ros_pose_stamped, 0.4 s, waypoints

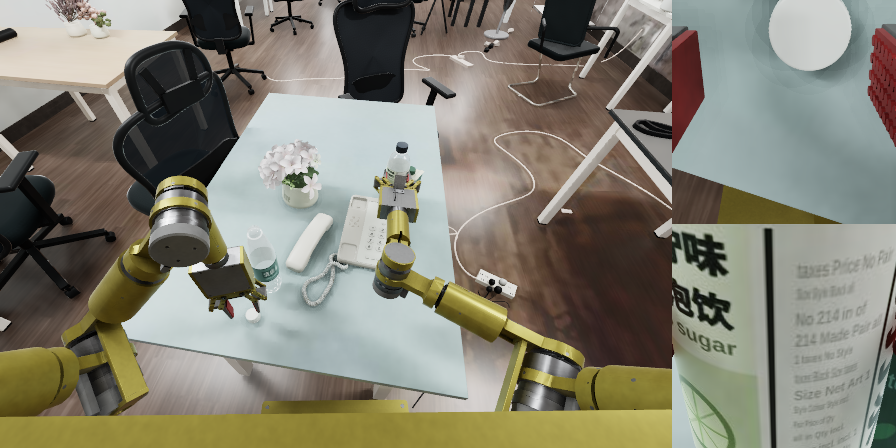R 709 -180 138, 96 -17 -23, -17 -99 0, 56. L 344 205 61, -1 0 -100, 22 -98 0, 50. Base. Head 0 50. Camera 63 2 685, 65 -1 -76, -1 -100 0
right_pose: {position: {x: 0.7094, y: -0.1804, z: 0.1382}, orientation: {x: 0.782, y: -0.068, z: 0.617, w: 0.054}}
right_gripper: {position: 0.0561}
left_pose: {position: {x: 0.3439, y: 0.2045, z: 0.0611}, orientation: {x: 0.994, y: 0.112, z: -0.004, w: 0.001}}
left_gripper: {position: 0.0504}
base: {forward: 0.0000, left: 0.0000, turn_left: 0.000}
head: {pan: 0.000, tilt: 0.873}

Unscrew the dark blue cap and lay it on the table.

right_pose: {position: {x: 0.7096, y: -0.1804, z: 0.1627}, orientation: {x: 0.782, y: -0.067, z: 0.617, w: 0.055}}
right_gripper: {position: 0.0144}
left_pose: {position: {x: 0.3461, y: 0.2136, z: 0.0868}, orientation: {x: 0.993, y: 0.114, z: -0.005, w: 0.003}}
left_gripper: {position: 0.0513}
